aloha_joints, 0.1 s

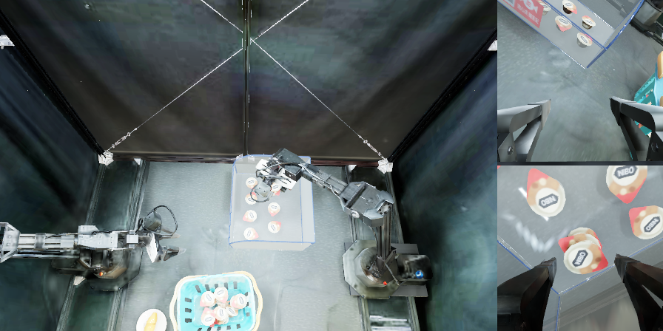R joints -41 23 -5 4 72 -97, 289 -114 85, -3 4 -100, 56 83 1, 60. L joints 11 -47 78 6 2 -36, 49 215 115, 15 -83 -53, -79 -43 44, 62. Camera -221 -13 1238, 46 0 -89, 3 -100 1
[0.195, -0.827, 1.358, 0.101, 0.029, -0.636, 1.00, -0.718, 0.399, -0.095, 0.066, 1.248, -1.698, 0.96]

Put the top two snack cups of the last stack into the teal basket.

[0.195, -0.827, 1.358, 0.101, 0.029, -0.636, 1.00, -0.736, 0.443, -0.034, 0.105, 1.161, -1.720, 0.92]
